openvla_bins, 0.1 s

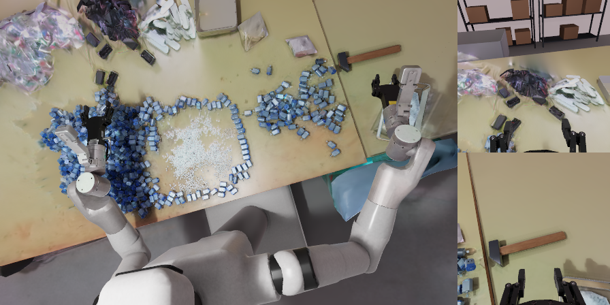R 482 -223 921, 14 -79 59, 98 5 -18, 40. L -424 -145 968, -11 -94 31, 97 -17 -18, 70. Camera 1116, -21 -3 -98

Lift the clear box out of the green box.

133 131 128 127 128 130 145 128 128 128 128 128 128 255
